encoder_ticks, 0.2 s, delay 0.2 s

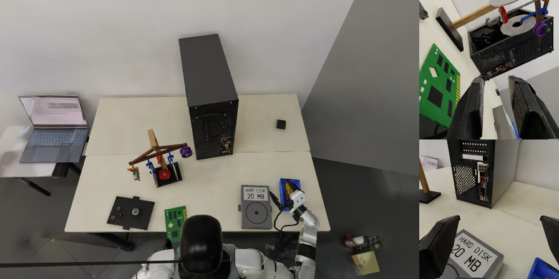R joints 17 -63 -28 4 63 -1 51, 280 -296 186, 85 52 -8, 52 -85 4, 81. L joints 33 48 -74 -26 -106 -84 -59, 94 157 97, 99 -4 12, -13 -40 91, 23. Camera -83 -37 1147, 53 2 -85, -1 -100 -3
2239,1330,1729,2094,2768,2040,2632,81,2427,2594,1202,1752,842,1095,1381,23

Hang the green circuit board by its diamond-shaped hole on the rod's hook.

2239,1330,1729,2094,2768,2040,2632,81,2558,2450,1440,1922,767,1486,1268,22
